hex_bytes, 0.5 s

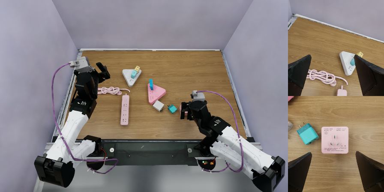R 256 841 362, -8 61 79, 100 2 8, 82. L -241 641 504, -11 9 99, 95 -27 13, 82. Camera 940, 0 88 48, 100 0 0

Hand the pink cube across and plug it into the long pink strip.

7E77F17FB7FE7E47FB000800800800800800800000
